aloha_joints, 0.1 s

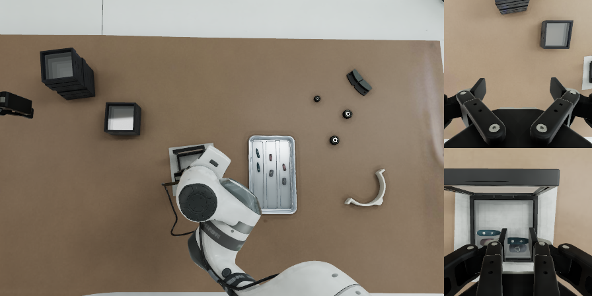R joints 43 24 0 -111 -18 148 48, 496 51 36, 27 5 -96, 18 -98 0, 28. L joints 1 0 -3 -97 -1 101 1, 581 421 315, 3 -1 -100, 0 -100 1, 88. Camera 427 7 886, 15 -3 -99, 0 -100 3
[0.017, 0.002, -0.059, -1.691, -0.012, 1.756, 0.016, 1.00, 0.751, 0.415, 0.003, -1.945, -0.307, 2.583, 0.846, 0.32]

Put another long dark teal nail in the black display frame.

[0.017, 0.002, -0.059, -1.691, -0.012, 1.756, 0.016, 1.00, 0.750, 0.424, 0.003, -1.952, -0.308, 2.597, 0.849, 0.00]
